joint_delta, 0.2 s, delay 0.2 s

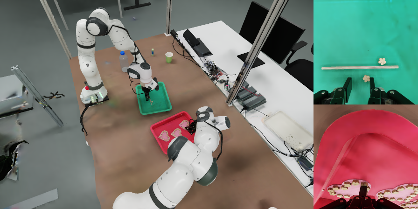R joints 15 54 16 -85 33 125 58, 525 -79 23, -38 52 -76, -80 -60 0, 0. L joints -4 13 -24 -151 20 162 -35, 358 314 24, 0 1 -100, -19 -98 -1, 33. Camera 48 -609 1196, 24 56 -79, 92 -40 0

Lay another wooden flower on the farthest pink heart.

R500501499495500504499501 L490522508510514516477499
